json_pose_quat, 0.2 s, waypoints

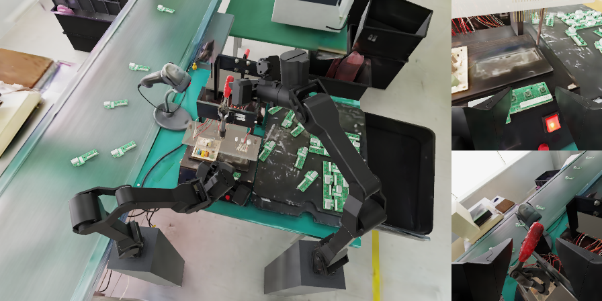R 381 6 394, 54 75 -38, 62 -66 -42, 50. L 245 3 94, 70 -42 -58, -50 -87 3, 51. Camera -142 12 942, 50 2 -87, 8 -100 2
{"right": {"position": [0.381, 0.006, 0.394], "rotation": [0.364, -0.807, -0.194, -0.423], "gripper": 0.050}, "left": {"position": [0.245, 0.003, 0.094], "rotation": [0.130, 0.859, -0.224, 0.441], "gripper": 0.051}}

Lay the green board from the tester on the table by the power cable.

{"right": {"rotation": [0.366, -0.808, -0.189, -0.422], "gripper": 0.049}, "left": {"position": [0.246, 0.003, 0.095], "rotation": [0.102, 0.897, -0.194, 0.383]}}
